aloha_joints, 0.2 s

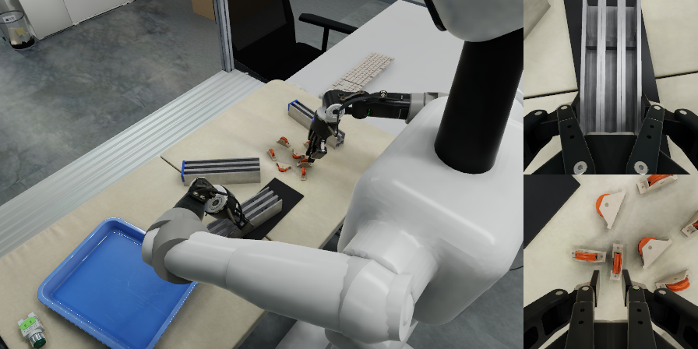R joints -27 -41 38 -87 40 -17 73, 389 -290 53, 15 14 -98, 69 -72 0, 27. L joints -69 15 -107 -61 -35 -40 -20, 401 21 40, -8 -44 -89, -98 18 0, 64. Camera -22 428 881, 43 -50 -75, -76 -65 0
[-1.196, 0.269, -1.862, -1.067, -0.614, -0.697, -0.346, 0.72, -0.467, -0.717, 0.671, -1.518, 0.701, -0.301, 1.274, 0.30]

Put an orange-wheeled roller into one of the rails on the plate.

[-1.196, 0.269, -1.862, -1.067, -0.614, -0.697, -0.346, 0.26, -0.460, -0.710, 0.660, -1.504, 0.705, -0.257, 1.272, 0.31]
